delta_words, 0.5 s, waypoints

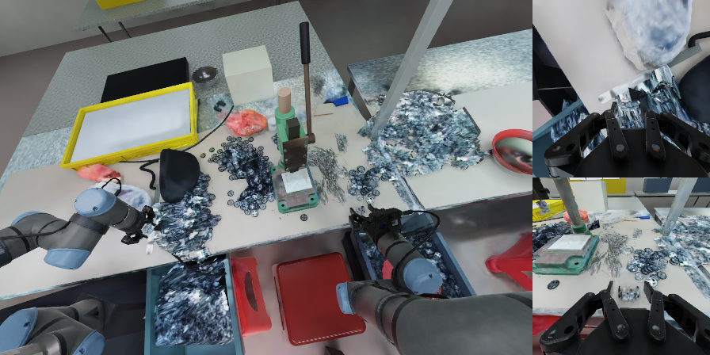R 257 771 274, -16 57 80, 98 0 19, 62. L -538 745 213, -16 99 3, 35 3 94, 46. Camera 822, -10 87 48, 99 12 0

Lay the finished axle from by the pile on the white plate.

R right 0 open 1 L right 91 down 2 near 22 tipaway 3 cw 6 tipleft 3 close 40
